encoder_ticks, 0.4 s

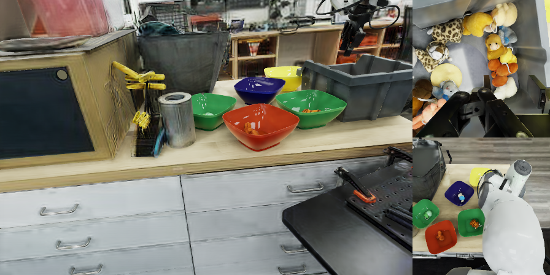R joints -6 15 -25 -118 20 147 75, 569 -311 206, 27 -3 -96, 82 -52 25, 48. Camera -97 576 402, 81 -33 -49, -42 -91 -7
1981,2222,1766,702,2274,3717,2907,48

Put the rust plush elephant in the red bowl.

1943,2296,1764,731,2307,3756,2913,48
